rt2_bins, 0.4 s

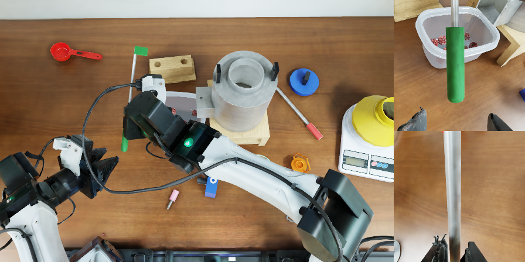R 328 192 218, 56 60 -57, 29 -79 -54, 6. L 232 246 176, 65 -58 -48, -50 -81 30, 42. Camera 30 33 898, 35 1 -94, 1 -100 -1

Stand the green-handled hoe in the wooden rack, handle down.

0 151 123 136 117 112 119 255 130 128 127 126 131 128 141
